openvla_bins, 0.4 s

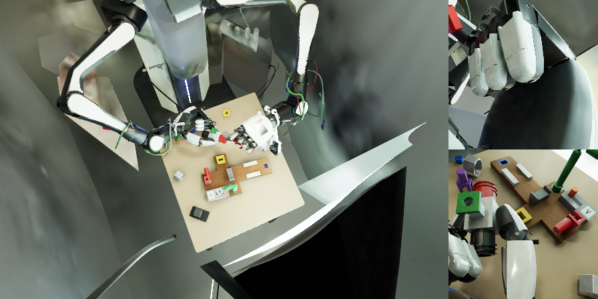R -37 -49 1443, 64 57 51, -32 80 -50, 31, tips 43 101 66, 46 45 72, 22 75 5, 35 74 -9, 46 75 -28. L 28 -39 1327, -85 -17 50, -52 43 -74, 24, tips 39 -99 72, 39 -47 74, 22 -73 14, 36 -74 -2, 51 -73 -16. Camera 1452, 0 -28 -96

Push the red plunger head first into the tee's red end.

105 129 102 87 134 128 41 128 128 128 128 128 128 128 128 128 128 128 128 128 128 128 127 137 144 140 131 91 36 128 128 128 128 128 128 128 128 128 128 128 128 128 128 128
